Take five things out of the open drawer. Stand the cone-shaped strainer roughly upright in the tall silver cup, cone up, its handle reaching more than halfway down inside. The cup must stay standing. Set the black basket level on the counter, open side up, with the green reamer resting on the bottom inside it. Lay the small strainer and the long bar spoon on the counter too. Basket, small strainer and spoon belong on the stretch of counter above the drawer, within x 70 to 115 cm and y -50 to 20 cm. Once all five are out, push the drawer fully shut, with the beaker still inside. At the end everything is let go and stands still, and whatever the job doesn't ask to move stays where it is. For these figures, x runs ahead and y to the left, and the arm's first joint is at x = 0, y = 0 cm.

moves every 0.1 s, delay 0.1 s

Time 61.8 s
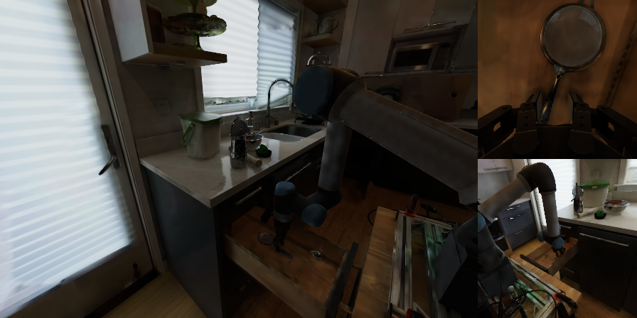C521 R541663398500600500553500585032

R501501499500499500468
R501500498500500500482
R500500499500500500484
R500501499500500500484
R500500498500500500484
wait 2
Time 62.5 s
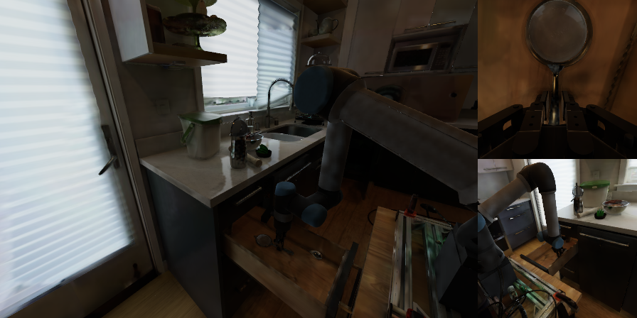C521 R541663397500600500553500585017

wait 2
R500494500
R500488500
R500486500
R500492500
R500497500
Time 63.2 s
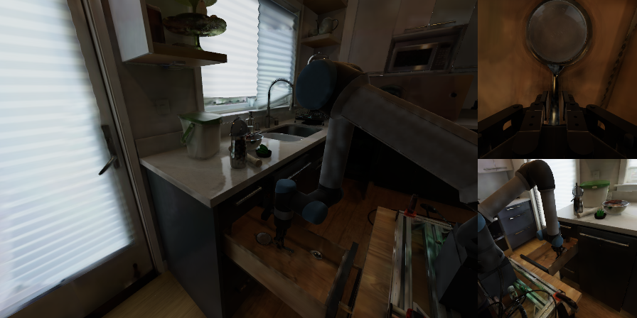C521 R541659397500600500553500585017

hold
hold
R500493502499501500490
R501475507499504499490
R502450513498509498490
R505426516497513497490
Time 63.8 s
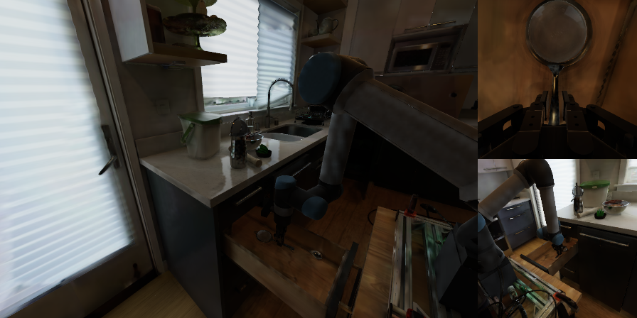C521 R541654398501600499555500583017

R510411514496516497490
R516404508496517497490
R520407500496517497490
R522417494497515497490
R520435491497512497490
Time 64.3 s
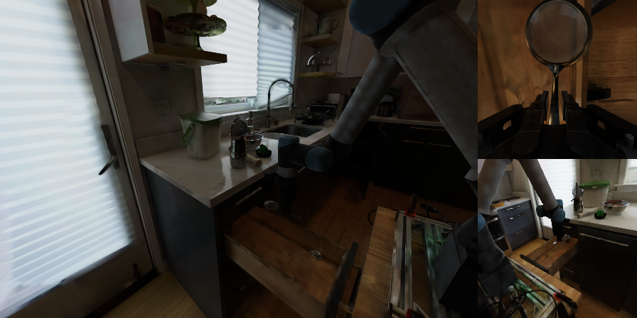C521 R548611401505599491575502566017

R514458493498508498490
R507482496499504499490
R502496499
hold
hold
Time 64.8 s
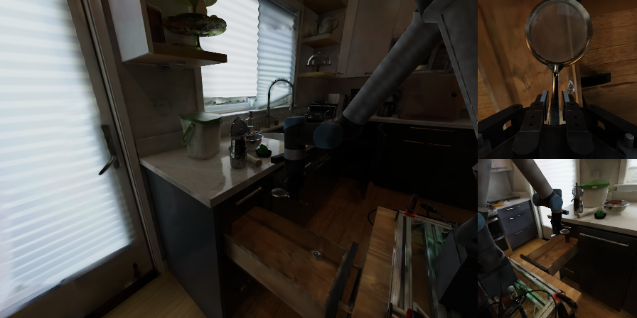C521 R551600399506599490580501560017

hold
R505493509500505500490
R517475530500516499490
R533451553500530498490
R546433564500538497490
R550432557500537497490
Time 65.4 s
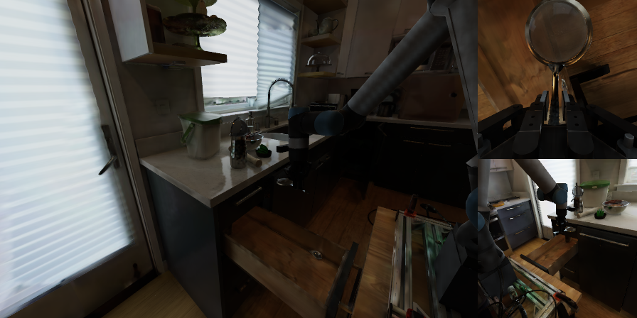C521 R559589411505599487592500540017

R539449538500527498490
R520475518500513499490
R505492506500503500490
R500498502
R500499502
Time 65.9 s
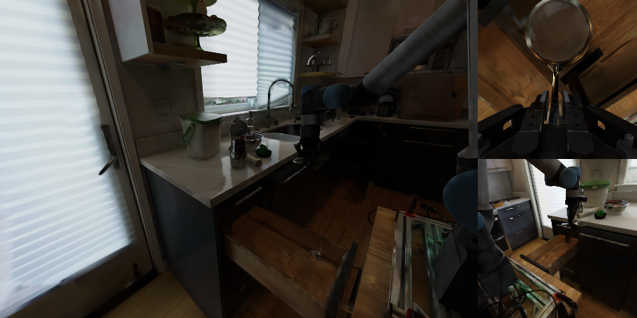C521 R572574422504599485599498511017

R500499502
R500499502
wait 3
R499500505
R496499517501501500490
R491498535
R487498553502501500490
R484499568503501501490
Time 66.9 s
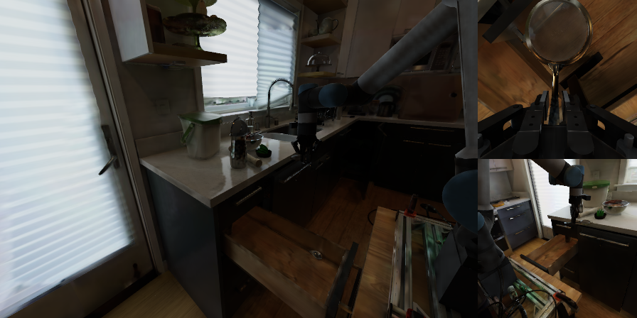C521 R570573431503599487599498511017

R482501578504502501490
R481503584503502501490
R481507586503502501490
R482510586504502501490
R483513582504502501490
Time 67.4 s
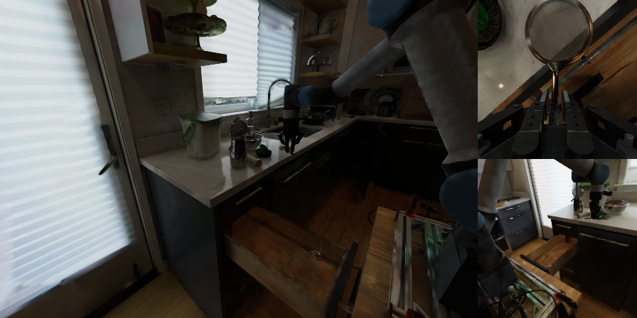C521 R561574472501600493600499508017

R485515576504502501490
R488516567503502501490
R491516557503502500490
R493515546502502500490
R495513533
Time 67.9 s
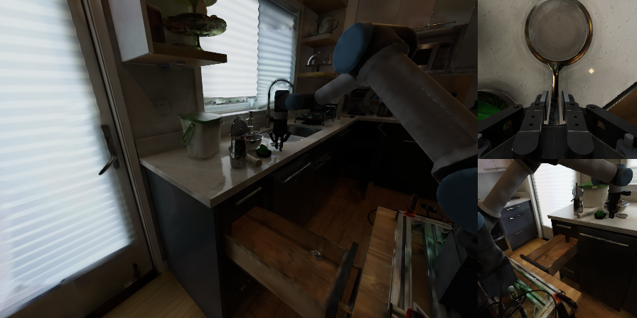C521 R557579500500600499600500505017

R498509520
R499505508
R500503501
R500503499
R500503499
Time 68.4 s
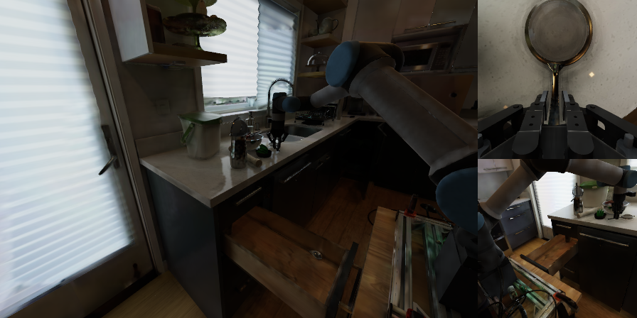C521 R556581507500600499600500504017

R500503499
R500503499
R500502499
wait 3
R500505499
R500508499
R500509500
R500506500
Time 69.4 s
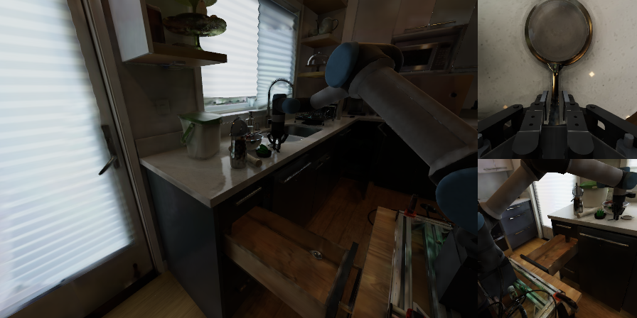C521 R556583507500600499600500504017

R500505500
R500502500501500500520
R500501500501500500520
R500501500501500500520
R499500500500500500510
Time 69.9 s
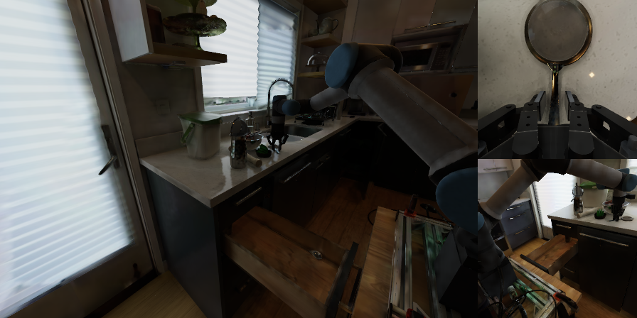C521 R556585506500600500600500504031

hold
hold
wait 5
R500494500
R500488500
R500482501
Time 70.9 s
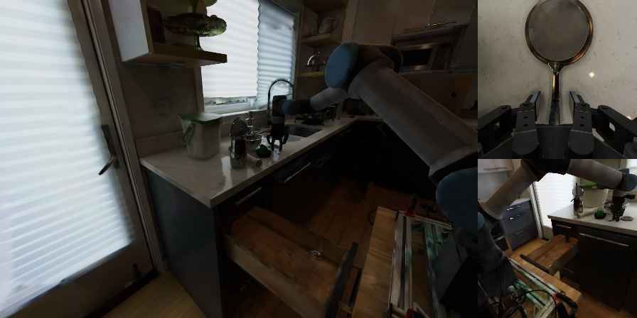C521 R556584506500600499600500504036

R500484501
R500485501501500501530
R500486501501500501530
R500489501501500500528
R501493501500500500516
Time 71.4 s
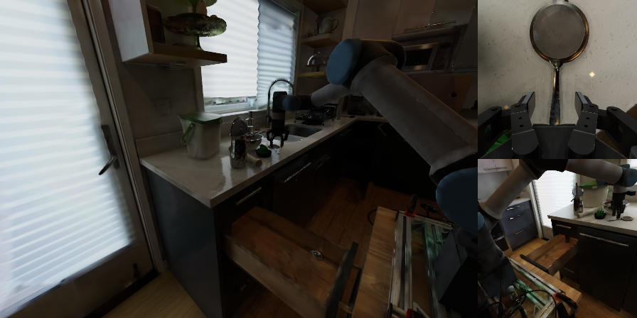C521 R556579506500600500600500504056

R501495502
R500495502
R501496502
R501498501
R501498501
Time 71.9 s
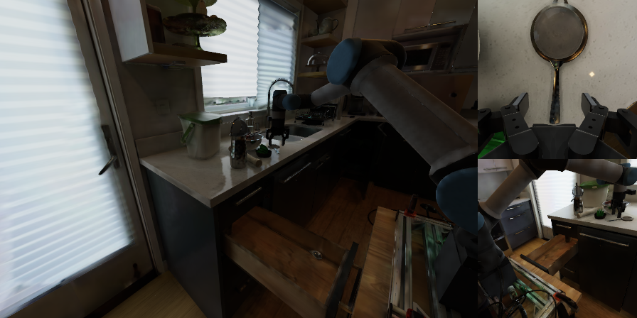C521 R556578506500600499600500504066

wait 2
R501499499
R502499495501500500500
R505499489502500500500
R508500481504501500500
R510500473504501501500
R513500466505501501500
R515500459505500501500
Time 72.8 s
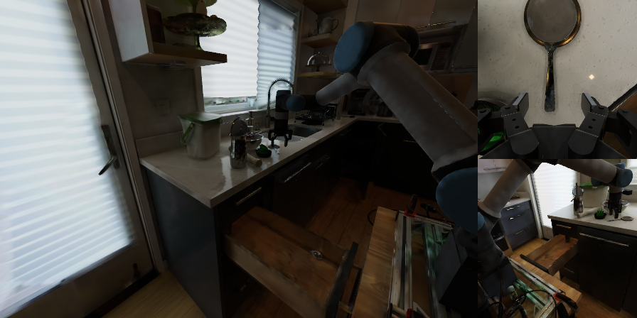C521 R559578499499600504600501503066

R517501453506500500500
R518502448506500501500
R519502445506501501500
R519502443505501501500
R518502444505501500500
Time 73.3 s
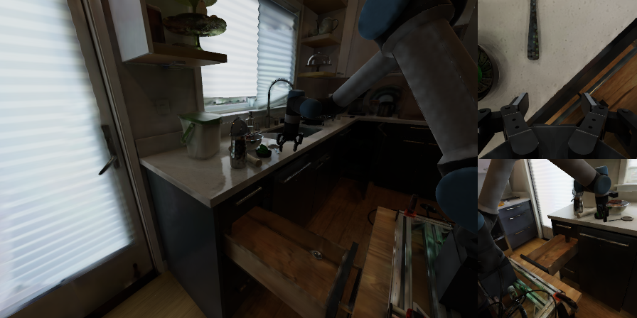C521 R566578477498599514600502503066

R517502448504501500500
R514501455504501500500
R511501464503500501500
R507502477
R503502489
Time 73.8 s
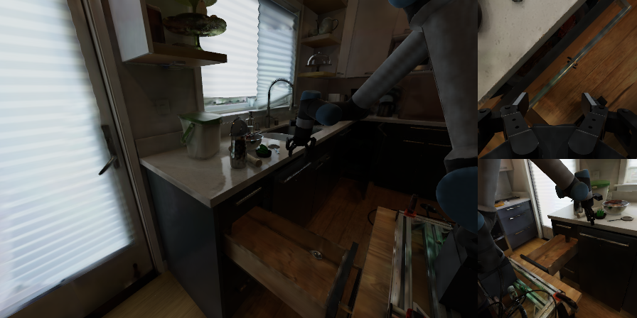C521 R572578456498598520600502502066

R501501497
hold
R500501498
R500501498
R500501498
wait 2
R496508495500501500500
R485526481500504501500
R471551459499509502500
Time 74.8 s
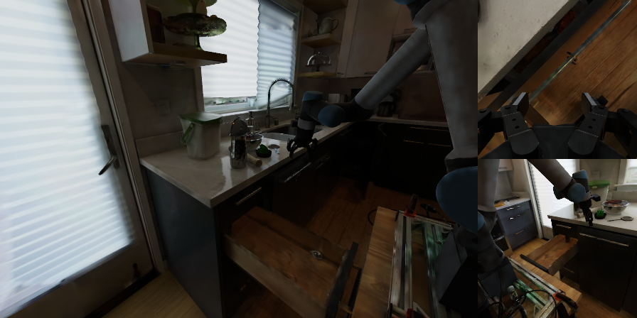C521 R571580454497598520600502502066

R461571435498513504500
R459581415497515504500
R465580402498515504500
R475571399498515504500
R485557405498514504500
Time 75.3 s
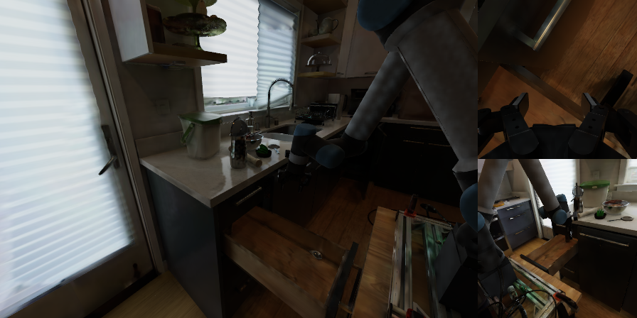C521 R555611421496598519598508481066

R493541422497512503500
R498525449498508502500
R500511476499503501500
R501504493
R500502498
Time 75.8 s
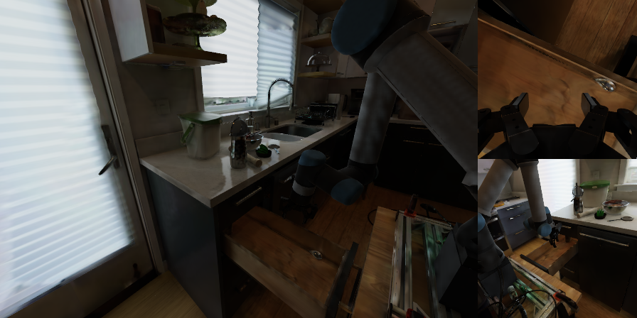C521 R551624395494598518594512468066

R500502499
R500502499
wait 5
R504508499501501498500
R514529495503503496500
R528554487505505492500
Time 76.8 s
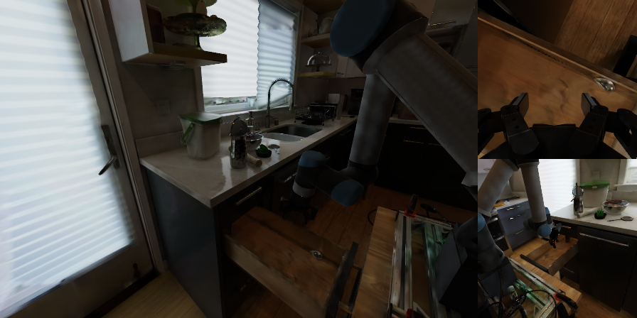C521 R552627395495598518594510467066

R541570478507507490500
R548569471508507489500
R547557470508506491500
R534537477506504494500
R517516488503502497500
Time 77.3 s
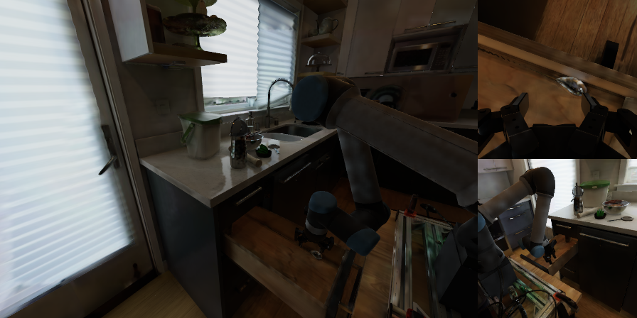C521 R570654384512595528591501459066

R504504497
hold
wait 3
R502504502
R504510504
R505514505
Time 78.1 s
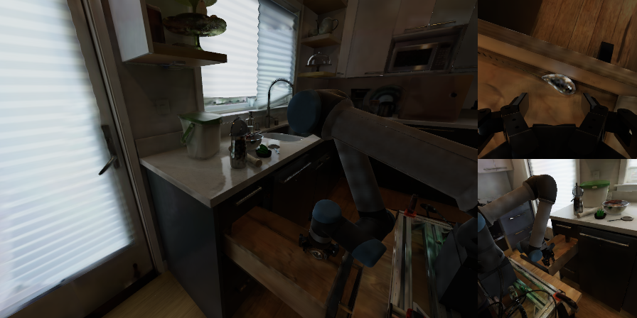C521 R573658383514595530591500458066

R505514505
R504512504
R503511503
R495507504500493500500
R488504505500487500500
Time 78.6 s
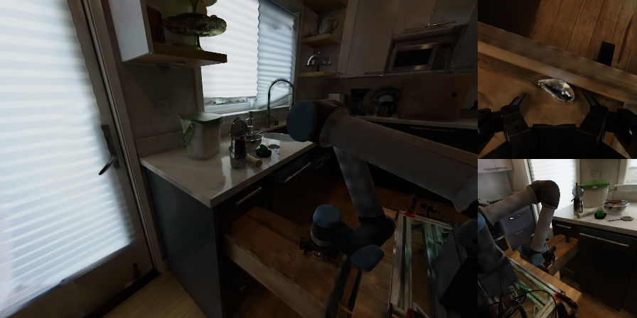C521 R575663384514595530591500459066

R489501504500488500500
R491501502500488500500
R491500502500485500500
R488500502500480500500
R488500501500481500500
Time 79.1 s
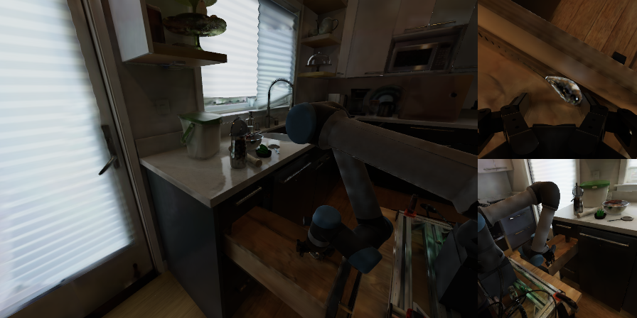C521 R570663386507595532598500480066

R489501499497481501500
R489501497494481501500
R489501497491481500500
R489500498491481499500
R489500501492481498500
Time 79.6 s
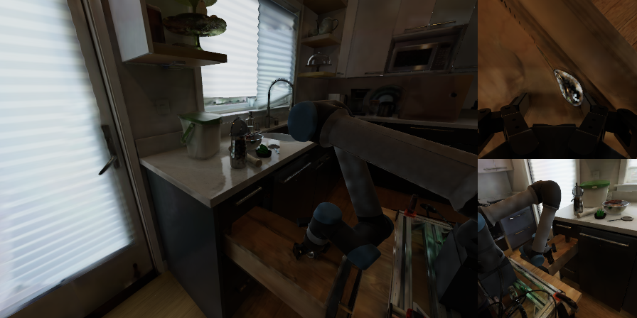C521 R565664384497597525599500511066

R488500502492481498500
R487500502493481498500
R487499501492481498500
R487499499493481497500
R488499497493481496500
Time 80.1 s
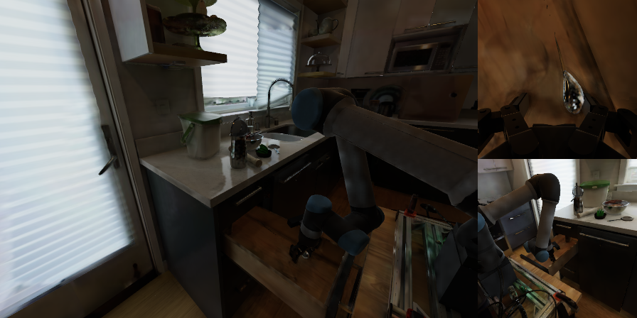C521 R560664384495599511592500540066

R487499494495487497500
R487499493497494498500
R486499491498498499500
R486499491
R486499491498498499500
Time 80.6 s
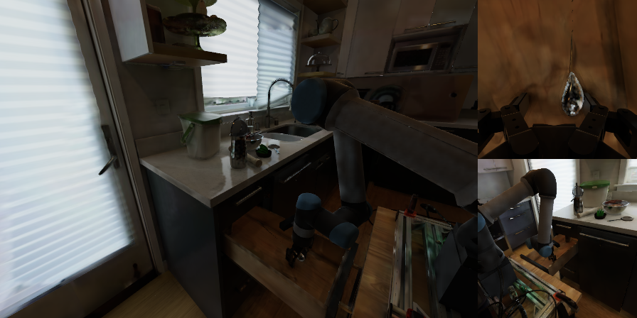C521 R554664380499600503585500553066

R487499492
R488498493498499499500
R491498496
R494492499
R497487501
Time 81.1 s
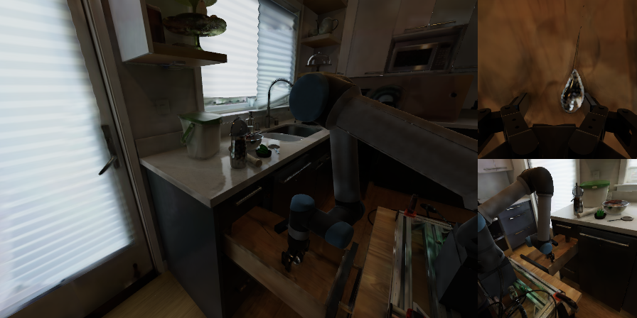C521 R550664376500600500584500555066

R498488501
R501490504
R505490506
R506489507
R504493505500500500476
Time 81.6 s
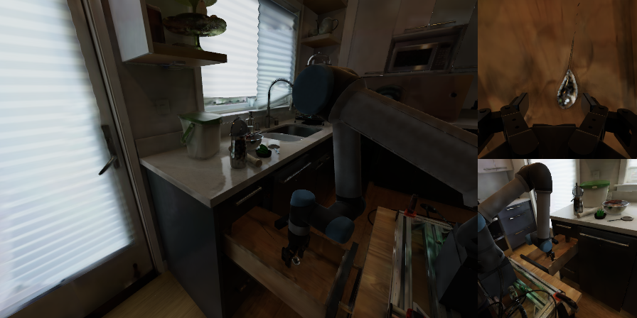C521 R550659378500600500584500555066

R501496504500500500476
R501498503500500500479
R500498504500500500494
R500498504
R500498505
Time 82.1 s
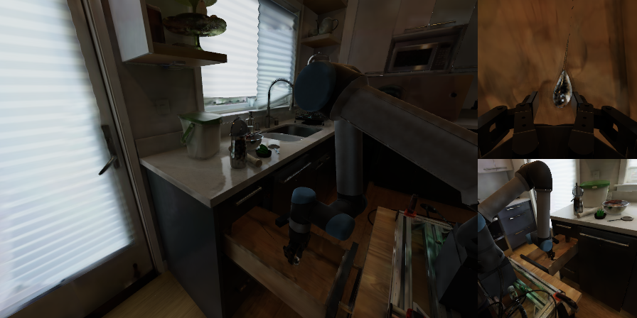C521 R551658379500600500584500555042

R501498505
R501498505
R500498505
R500498505
R500498505
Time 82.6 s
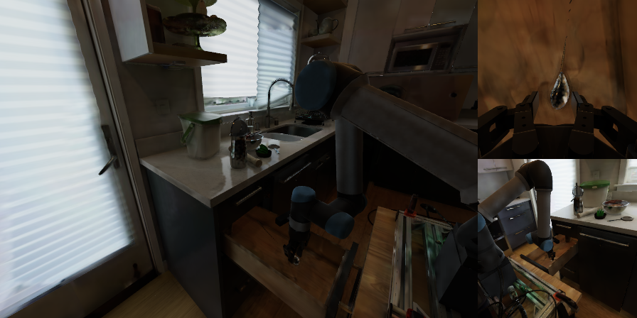C521 R551658380500600500584500555042

R500498505
R500498505
R499498505
R499498504
R499499503
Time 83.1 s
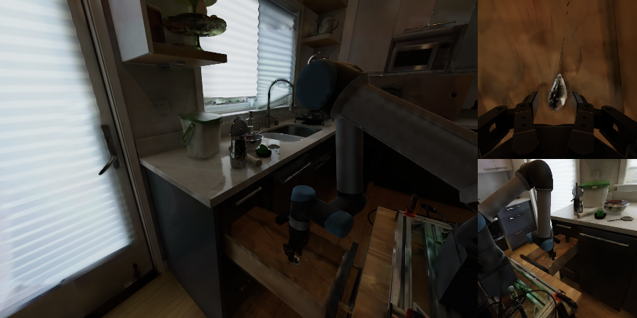C521 R552658381500600500584500555042

R499499503
R499499503
hold
hold
hold
R499500503500500500480
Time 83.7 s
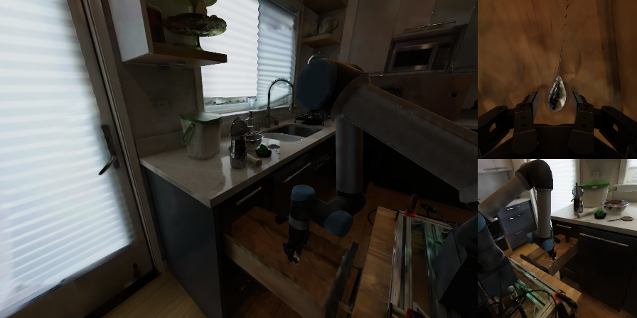C521 R552658381500600500584500555042

R497501506500500500480
R495502511500501500482
R493503513500502500500
R493504514500503500500
R493504513500503500500
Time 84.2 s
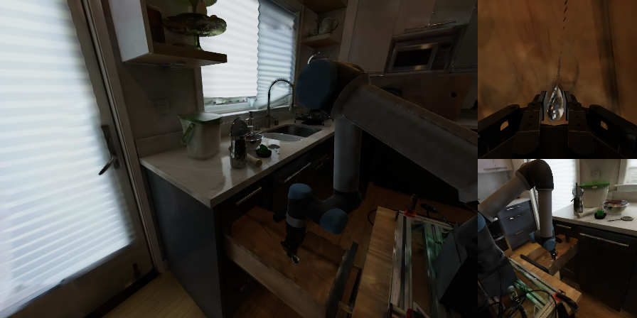C521 R550658385500600500584500554022

R495504512500503500500
R496504510499503500500
R496504508
R496504507499502499500
R498503505
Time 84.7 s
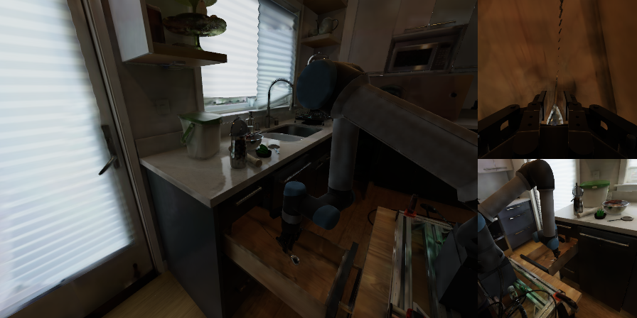C521 R547659391500600500587500550022

R500506501
R501508498
R500509498
R500508498
R500507498
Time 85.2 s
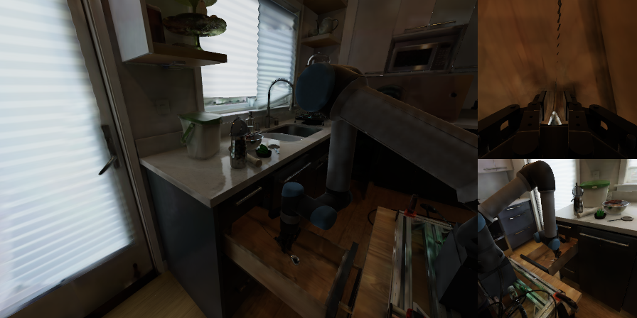C521 R546661393500600500587500549022

R501507497
R501506498
R501505498
R500503498
R500502498500501500478
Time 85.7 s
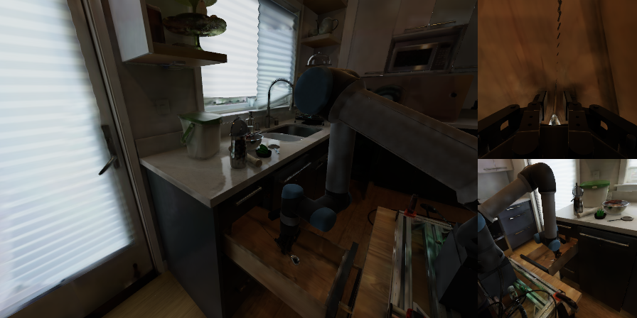C521 R546663392500600500587500549022

R501502498500501500478
R501502498500500500481
R502501498500500500495
R501501498
R500500500
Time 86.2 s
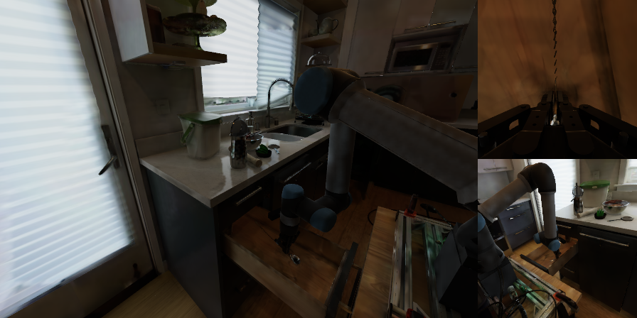C521 R546662392500600500587500549005

R500500500
hold
hold
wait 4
R500494499
R500488499
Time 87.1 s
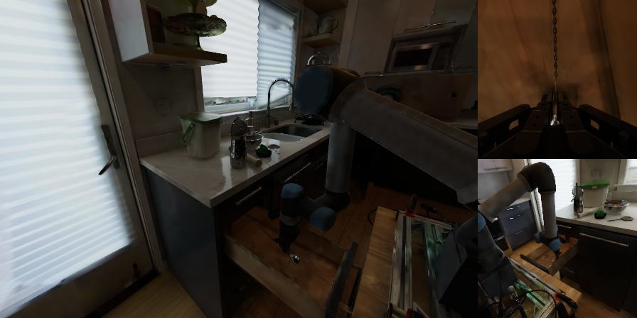C521 R546662393500600500587500549005

R500486500
R500492500
R500497500
hold
hold
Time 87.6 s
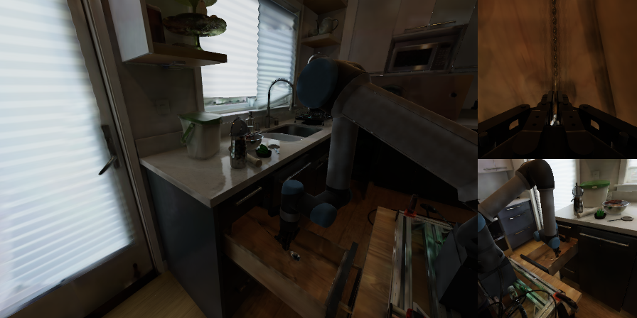C521 R546658393500600500587500549005

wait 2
R498494495500499499496
R491477480498495497496
R485453459496491495496
R483433439495487492496
R489423424495485491496
R498422417495484490496
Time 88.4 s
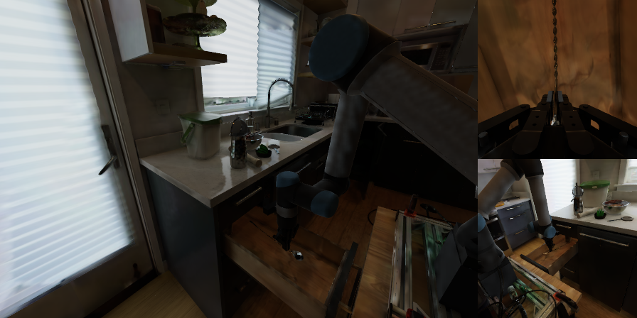C521 R541641377508600495581497559005

R509429419496485490496
R514443433497487491496
R513464455499491494496
R507484480500496498496
R502497495
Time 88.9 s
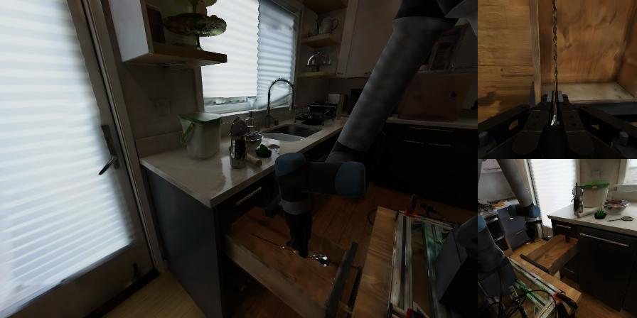C521 R544615347521597493567491574005

hold
hold
hold
R495490504
R484464511503498502496
R473429519507496504496
